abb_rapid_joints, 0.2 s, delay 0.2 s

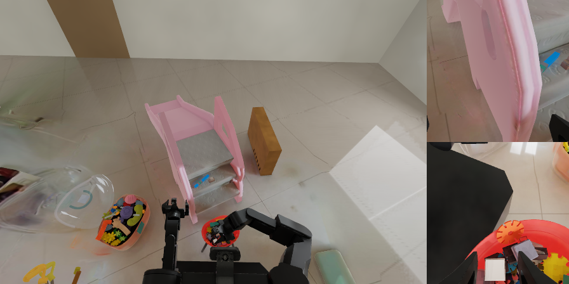R joints -45 28 66 -110 -64 46 61, 241 22 493, -30 64 -71, 90 43 0, 34. L joints -1 -6 3 112 4 1 -42, 449 238 467, 93 2 -36, 1 -100 -3, 99. Camera -53 45 1550, 67 -1 -75, 0 -100 1
T_ROB_R: MoveAbsJ [-45.0,27.8,66.1,-109.6,-64.4,45.8,61.4], vmax, fine, tool0;
T_ROB_R: g_MoveTo 34.3;
T_ROB_L: MoveAbsJ [-1.2,-5.8,2.6,112.3,4.2,0.7,-42.4], vmax, fine, tool0;
T_ROB_L: g_MoveTo 99.4;

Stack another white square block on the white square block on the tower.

T_ROB_R: MoveAbsJ [-44.0,28.6,66.3,-108.7,-63.1,47.3,60.8], vmax, fine, tool0;
T_ROB_R: g_MoveTo 33.7;
